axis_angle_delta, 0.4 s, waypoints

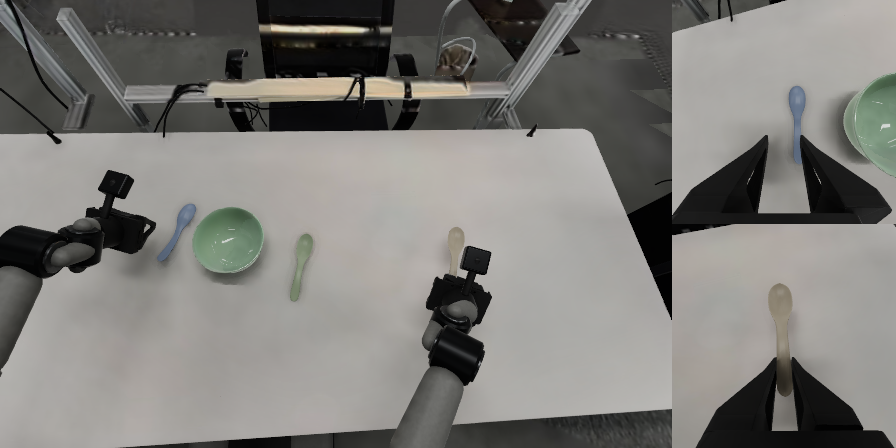R 470 -476 84, 63 -25 -73, -33 -94 4, 18. L 598 167 99, 51 -15 -85, -29 -96 0, 39. Base. Camera 309 -204 772, 39 -5 -92, -3 -100 4

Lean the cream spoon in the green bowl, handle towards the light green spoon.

right position: 0.6 10.8 3.2; rotation: -0.07 0.20 0.98 26.5; gripper: 0.0
left position: 0.0 0.0 0.0; rotation: 0.20 0.16 0.97 0.1; gripper: 4.0
base: 0.0 0.0 0.0
